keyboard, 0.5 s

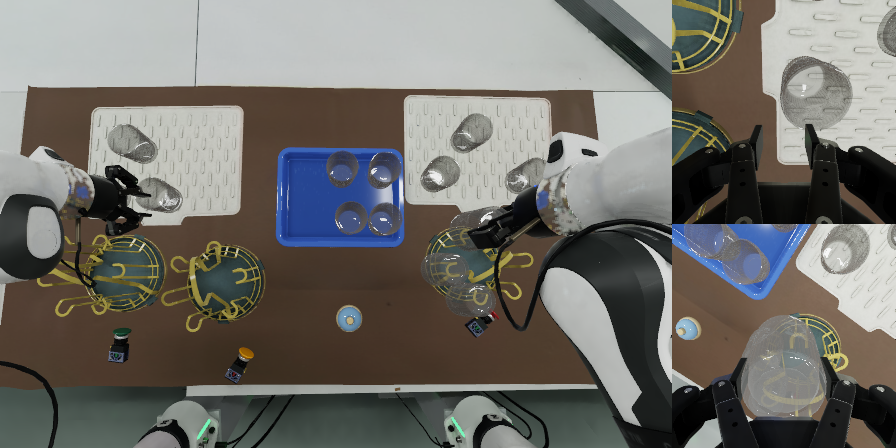R 281 569 65, -13 99 -4, 83 13 55, 68. L -409 704 122, 14 99 6, -5 -5 100, 40. Camera 856, 2 99 12, 100 -2 0

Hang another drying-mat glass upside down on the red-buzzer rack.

R> d11 f1 w2 i1 q1 l4 x40 L> a11 f7 w1 j4 x1
